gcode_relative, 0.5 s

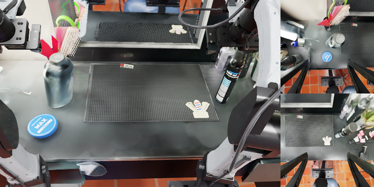R 278 -277 302, 46 -1 -89, 0 -100 1, 98. L 275 275 300, 46 -1 -89, 1 -100 2, 98. Camera -253 4 699, 68 -7 -73, -5 -100 5

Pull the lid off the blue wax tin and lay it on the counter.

T2 G91 G1 X-7.2 Y-0.4 Z-42.2 A-1.1 B2.5 C2.6 S98.2
